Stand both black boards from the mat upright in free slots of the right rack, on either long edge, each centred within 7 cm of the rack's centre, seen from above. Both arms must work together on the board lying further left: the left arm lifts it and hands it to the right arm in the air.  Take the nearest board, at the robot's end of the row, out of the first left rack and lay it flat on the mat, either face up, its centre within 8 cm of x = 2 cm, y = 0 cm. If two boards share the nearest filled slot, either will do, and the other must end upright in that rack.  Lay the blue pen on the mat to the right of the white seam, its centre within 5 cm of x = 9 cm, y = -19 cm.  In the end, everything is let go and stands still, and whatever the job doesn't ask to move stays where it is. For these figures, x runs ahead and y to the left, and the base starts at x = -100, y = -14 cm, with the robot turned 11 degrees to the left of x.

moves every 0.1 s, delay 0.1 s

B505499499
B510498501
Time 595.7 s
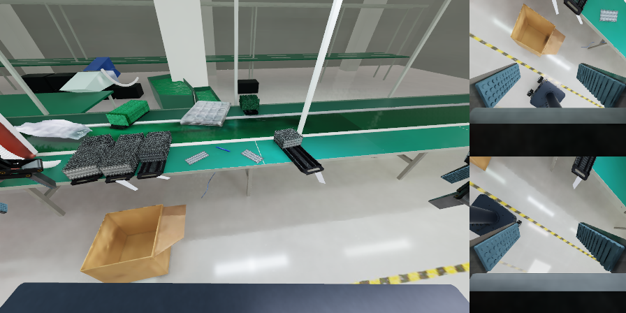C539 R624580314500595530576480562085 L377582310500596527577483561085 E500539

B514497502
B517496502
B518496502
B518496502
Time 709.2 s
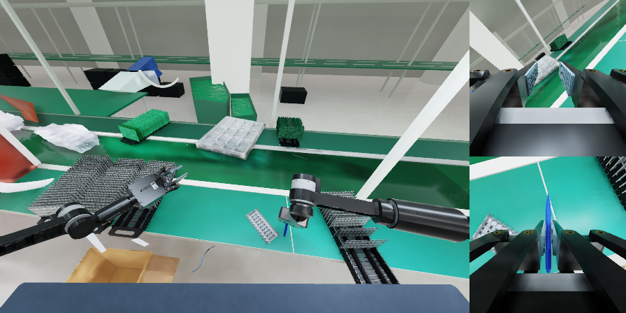C539 R565674342522589540589499454008 L444626377555518582563555446035 E500539

R563514481504523498492
R541508486502515498492
R516504495501505499492
R503501499
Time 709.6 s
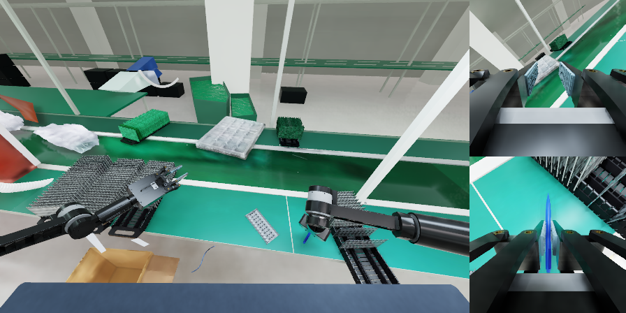C539 R587679335535586536572500430008 L444626377555518582563555446035 E500539

hold
hold
hold
R500506500
R500518500
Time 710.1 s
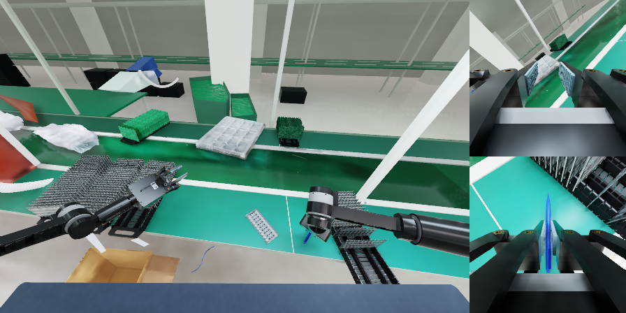C539 R588679335535586537572500431008 L444626377555518582563555446035 E500539

R500520500
R499510499
R499503499
hold
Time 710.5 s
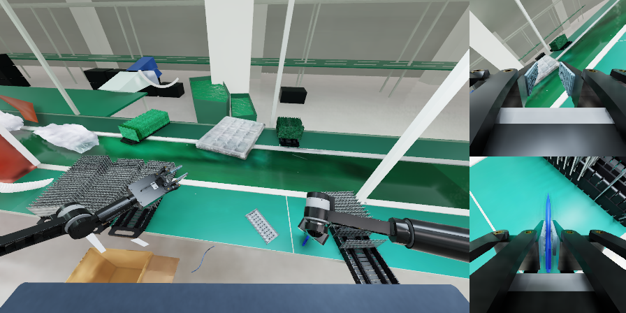C539 R588685335535586537572500431008 L444626377555518582563555446035 E500539

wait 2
R500500500500500500522
R500500500500500500522
R500500500500500500519
R500500500500500500505
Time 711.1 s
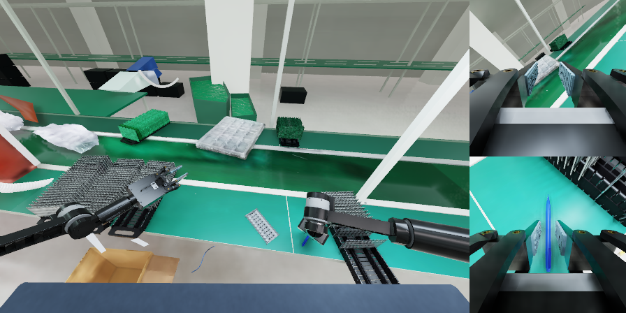C539 R588685335535586537572500431026 L444626377555518582563555446035 E500539

hold
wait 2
R500488500
R500475501
R498467509500500500512
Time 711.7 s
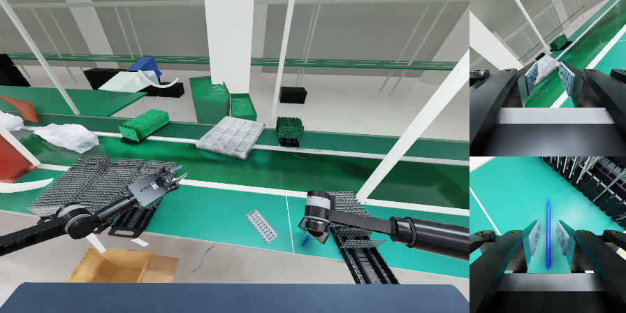C539 R587682335535586537572500431027 L444626377555518582563555446035 E500539

R497463517500500500512
R496461522500500500520
R495460522500500500514
R497477513501500500509
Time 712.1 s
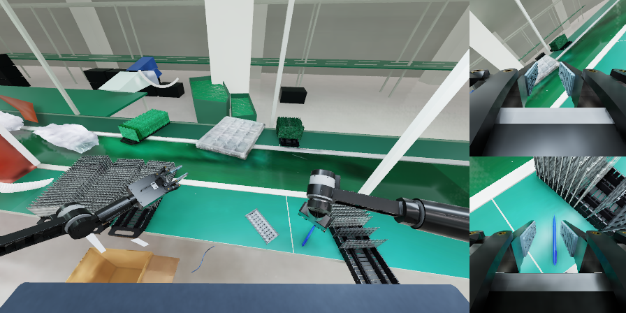C539 R586666342535587536572500431044 L444626377555518582563555446035 E500539

R499493504
hold
hold
hold
